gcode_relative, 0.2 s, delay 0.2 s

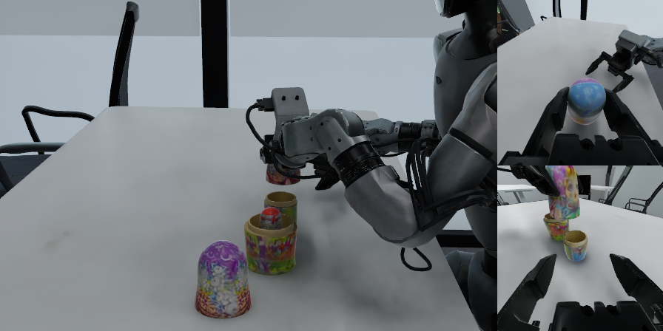R 247 -158 69, 59 77 -26, 79 -61 -2, 81. L 276 -77 141, 19 -88 -43, -98 -21 1, 46. Camera 247 907 460, 8 -94 -32, -100 -8 0

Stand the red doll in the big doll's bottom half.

T1 G91 G1 X-0.1 Y0.5 Z-0.3 A-0.1 B0.0 C0.2 S81.8
T2 G91 G1 X0.2 Y0.1 Z-8.5 A-0.3 B-0.2 C-0.3 S1.9
